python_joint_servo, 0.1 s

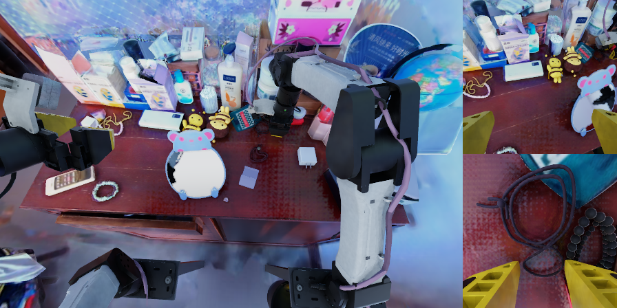R joints 14 135 111 -64 0 -67, 449 -129 18, 4 1 -100, 99 -16 3, 42. L joints 34 56 61 -57 42 33, 254 279 260, 76 -29 -58, -30 -95 8, 92. Camera 54 -3 556, 47 4 -88, 5 -100 -2
right.servo_j([0.246, 2.349, 1.936, -1.121, 0.002, -1.165])
right.gripper.move(0.042)
left.servo_j([0.592, 0.969, 1.064, -0.989, 0.725, 0.585])
left.gripper.move(0.092)

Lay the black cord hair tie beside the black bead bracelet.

right.servo_j([0.235, 2.359, 1.927, -1.146, 0.003, -1.166])
right.gripper.move(0.053)
